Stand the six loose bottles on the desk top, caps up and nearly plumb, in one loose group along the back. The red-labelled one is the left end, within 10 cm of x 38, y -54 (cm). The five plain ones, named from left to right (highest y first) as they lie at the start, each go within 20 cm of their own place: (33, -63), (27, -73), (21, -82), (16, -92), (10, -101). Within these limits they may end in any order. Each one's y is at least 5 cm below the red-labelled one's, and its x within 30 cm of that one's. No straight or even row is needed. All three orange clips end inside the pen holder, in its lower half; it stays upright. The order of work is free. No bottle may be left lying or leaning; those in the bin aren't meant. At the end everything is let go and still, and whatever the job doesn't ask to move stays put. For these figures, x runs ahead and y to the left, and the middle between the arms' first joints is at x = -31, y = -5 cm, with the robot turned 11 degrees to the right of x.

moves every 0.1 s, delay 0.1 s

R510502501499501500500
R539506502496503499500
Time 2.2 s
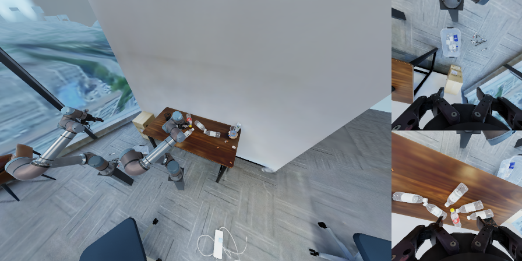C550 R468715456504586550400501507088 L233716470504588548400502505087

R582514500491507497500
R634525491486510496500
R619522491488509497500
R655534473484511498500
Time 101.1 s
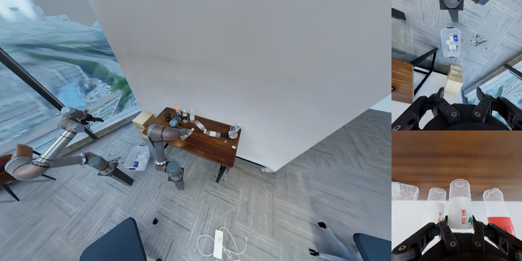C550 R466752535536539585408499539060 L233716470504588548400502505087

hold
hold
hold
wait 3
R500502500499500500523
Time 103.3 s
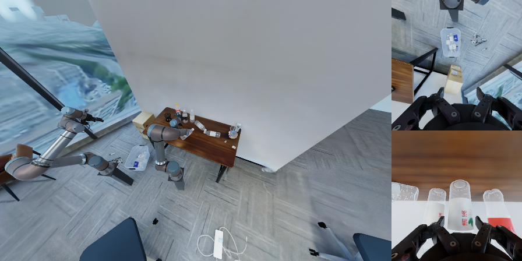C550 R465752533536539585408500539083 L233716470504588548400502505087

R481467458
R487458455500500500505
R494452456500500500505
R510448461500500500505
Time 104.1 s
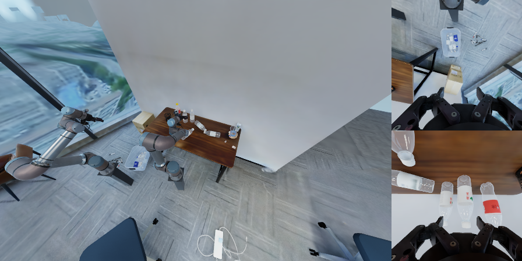C550 R467731517536539585408500539088 L233716470504588548400502505087

R505493495
R502498498
hold
R499503501
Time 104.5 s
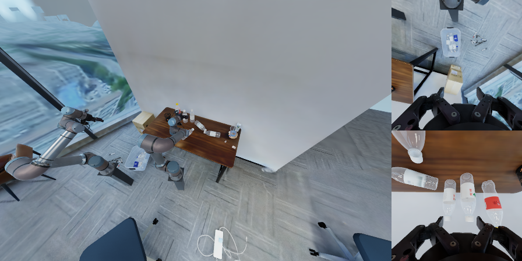C550 R468729516535539585408500539088 L233716470504588548400502505087

R498503502
R498503502
R498503502
R499502502
hold
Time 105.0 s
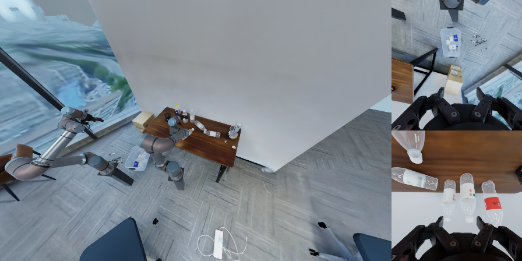C550 R468730516535539585408500539088 L233716470504588548400502505087

hold
hold
R501498500
R500498499
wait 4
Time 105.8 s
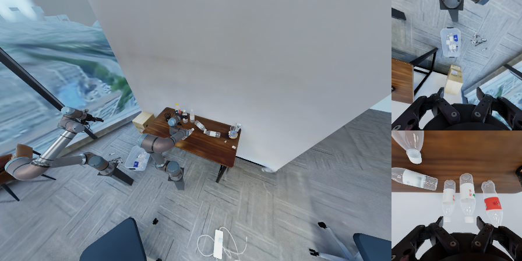C550 R468730516536539585408500539088 L233716470504588548400502505087

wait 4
R506503500499502501500
R521510500497508504500
R544519498494516509500
R571530495491526515500
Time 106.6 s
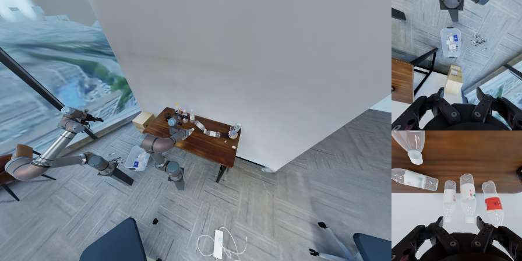C550 R470731516538541583409499542088 L233716470504588548400502505087

R597540487489536520500
R618548475488545523500
R597538476490537518500
R605541464490543519500
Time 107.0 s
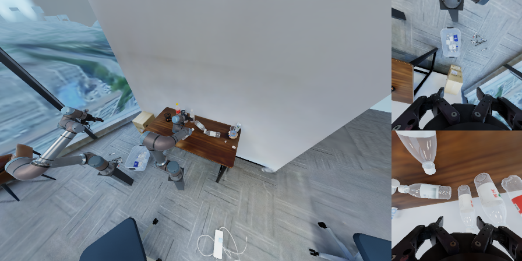C550 R493741513552555565427490567088 L233716470504588548400502505087

R611542451490548518500
R589533458492539514500
R596534445491545514500
R597532434491548512500
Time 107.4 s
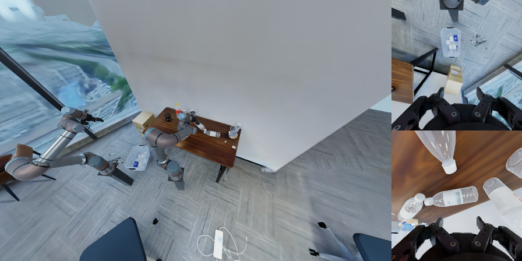C550 R520751501563569536460488591088 L233716470504588548400502505087

R600531422490552511500
R578523436492541508500
R572519433492540506500
R562515436492536504500
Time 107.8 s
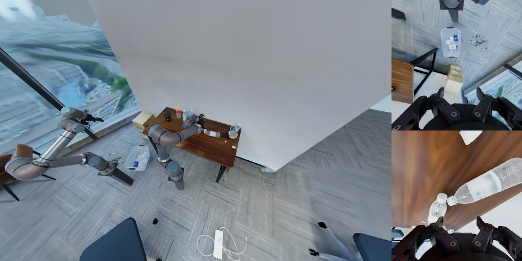C550 R539757487565575509493493600088 L233716470504588548400502505087

R555512440493533503500
R543508451494526502500
R529505466496518501500
R517502480498511500500
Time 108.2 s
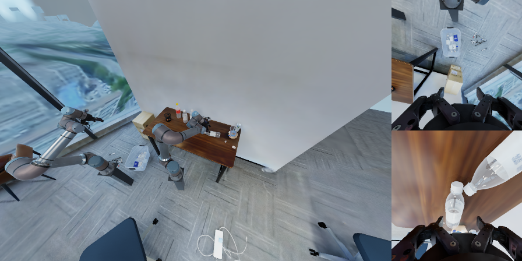C550 R551760473563577488520499598088 L233716470504588548400502505087

R509501490499506500500
R505500495
R503500498
R502500499
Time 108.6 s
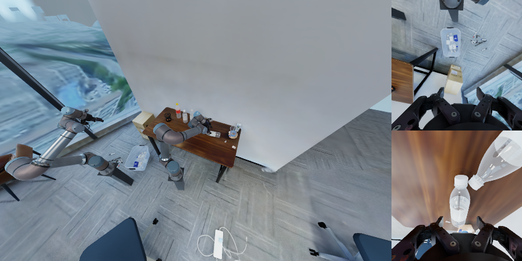C550 R553760471562577485524500597088 L233716470504588548400502505087

hold
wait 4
R500506501
R500511501
R500515501
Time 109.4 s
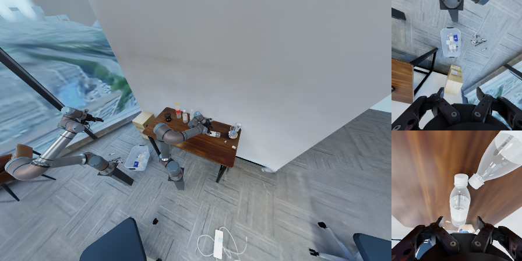C550 R553760471563577485524500597088 L233716470504588548400502505087

R499518500
R499519500
R499518500
R499515500
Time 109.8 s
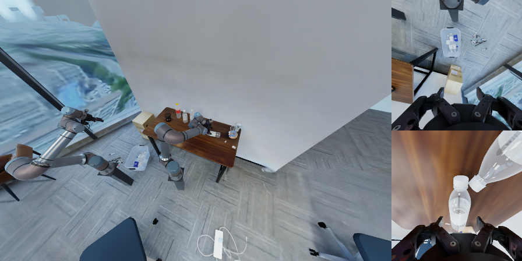C550 R553765471563577485524500597088 L233716470504588548400502505087

R499513500
R499512500
R499512500
R499512500
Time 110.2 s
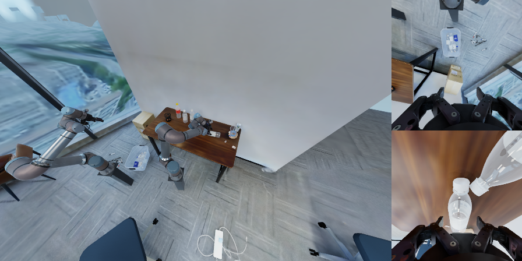C550 R553768471563577485524500597088 L233716470504588548400502505087

R499511500
R499510500
R499509499
R499508499
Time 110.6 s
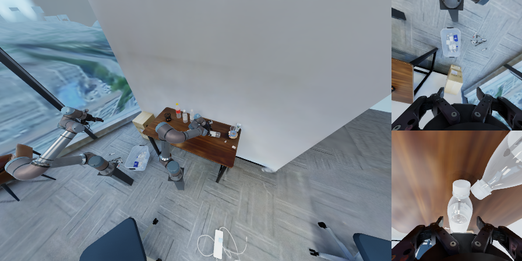C550 R554770471563577485524500597088 L233716470504588548400502505087

R499508499
R499507500
R499507500
R499506500
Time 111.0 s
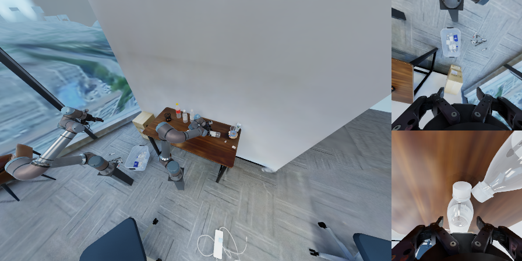C550 R553771471563577485524500597088 L233716470504588548400502505087

R499506500
R499506500
R499506500
R499506500
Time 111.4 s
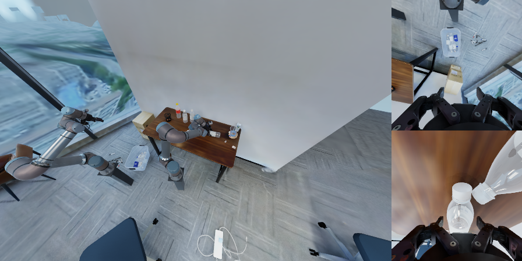C550 R553772471563577485524500597088 L233716470504588548400502505087

R499505499
R499505499
R499505499
R499505500
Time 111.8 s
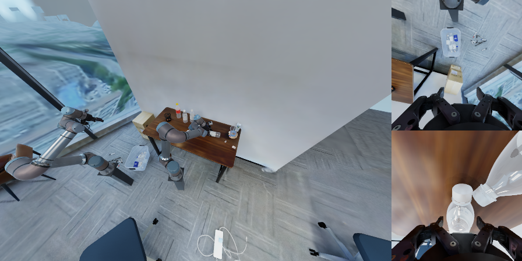C550 R553773471563577485524500597088 L233716470504588548400502505087

R499505500
R499504500500500500460
R499503500500500500460
R499502500500500500460
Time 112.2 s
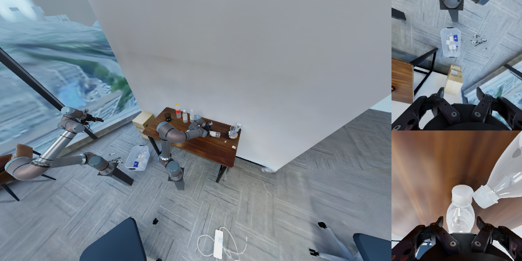C550 R553774471563577485524500597088 L233716470504588548400502505087

R499502500
R499501499499500500460
R499501499499500500460
R499502499499500501460
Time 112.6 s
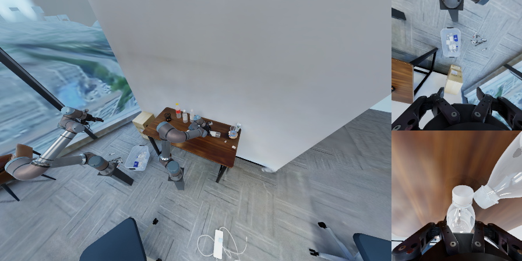C550 R553774471563576485524500597060 L233716470504588548400502505087

R499502499500500501460
R499501500
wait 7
R499493500
R499485500
R506474511505503505490
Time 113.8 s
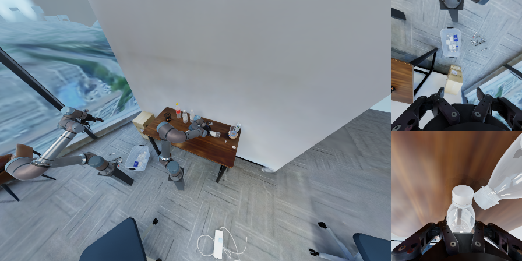C550 R553774471562577484524500597060 L233716470504588548400502505087

R513464522510507510490
R519460532515510514490
R523460538518513518490
R523462539520514520490
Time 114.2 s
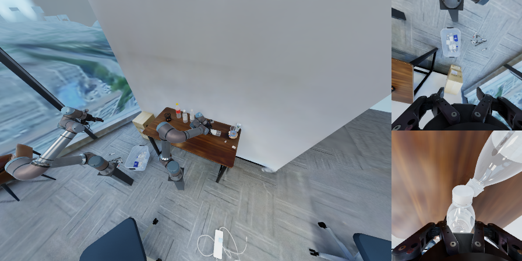C550 R557766477552584488531493595060 L233716470504588548400502505087

R523466539520514521490
R521468536521515521490
R519471534521515521490
R517474530521515521490
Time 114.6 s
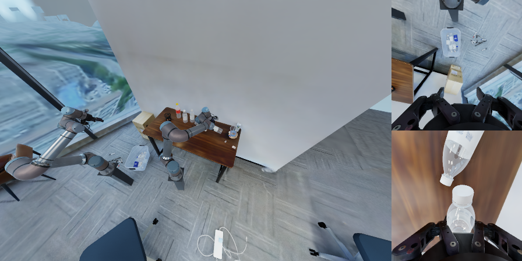C550 R561759486536593498544485588060 L233716470504588548400502505087

R515476527521515521490
R513479524521515521490
R511481521521515521490
R509484517521515522490
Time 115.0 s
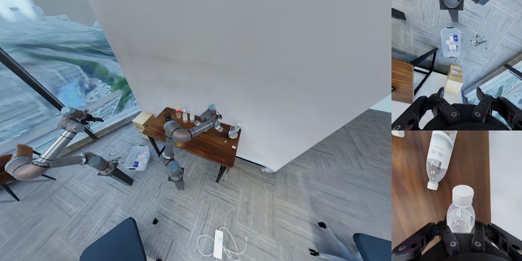C550 R564755492521597509556480580060 L233716470504588548400502505087

R508487514521515522490
R508490514521515522490
R508492515521515521490
R509494516521515521490
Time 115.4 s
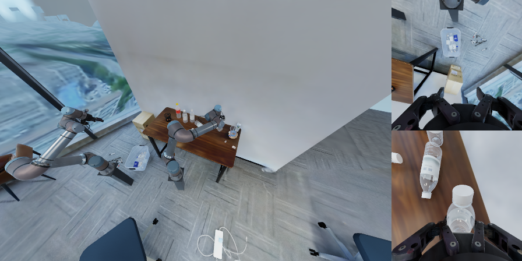C550 R566752495505597524570479569060 L233716470504588548400502505087

R510495517521515521490
R510495518521515521490
R511495518521515521490
R511495518521515521490
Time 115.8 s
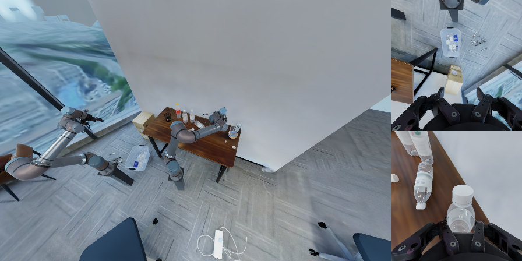C550 R567752500492591541581482556060 L233716470504588548400502505087

R511496517520514520490
R509496513516512516490
R508497512515511515490
R507497511514510514490
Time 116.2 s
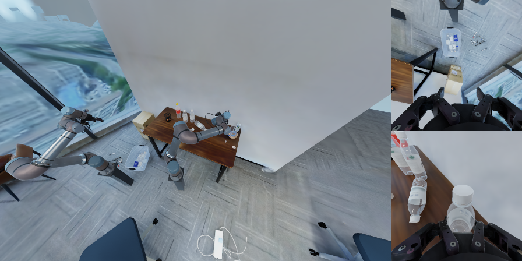C550 R569751504484582555589488544060 L233716470504588548400502505087

R507498511513509513490
R506498508511507510490
R506498508510507510490
R506498507509506509490
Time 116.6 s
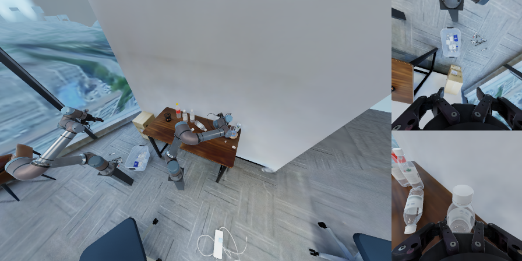C550 R571751506480573565593494536060 L233716470504588548400502505087

R505498507509506509490
R505498507509506509490
R505498506508506508490
R504499504506504505490
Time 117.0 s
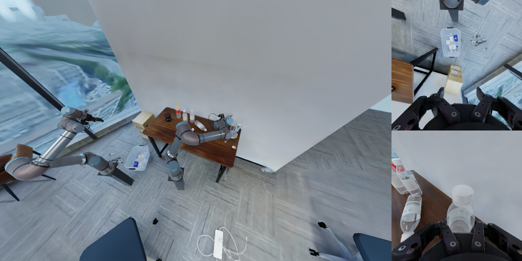C550 R572751508478567571595499531060 L233716470504588548400502505087

R503501502504503503490
R502502501502502502490
R502503500
R501503500
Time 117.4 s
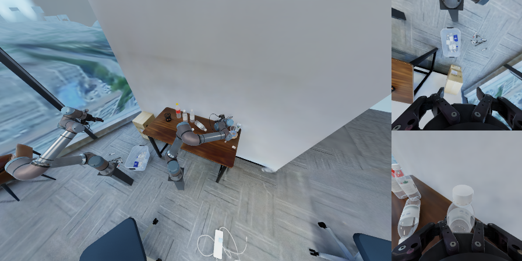C550 R572751508477565573596500529060 L233716470504588548400502505087

R501503500
R501503500
R501503500
R501503500
